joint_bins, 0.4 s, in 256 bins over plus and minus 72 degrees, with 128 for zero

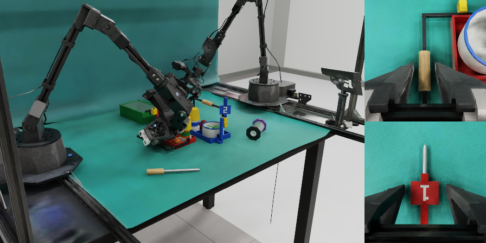R joints -55 8 51 84 22 -119, 238 -209 17, 14 55 -82, 97 -24 1, 53. L joints -27 30 19 40 73 -144, -32 128 17, 72 5 -69, 7 -100 0, 26. Camera -876 703 463, 72 -60 -35, -64 -77 0

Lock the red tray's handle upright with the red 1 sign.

128 129 128 129 128 127 210 128 128 128 128 128 127 97
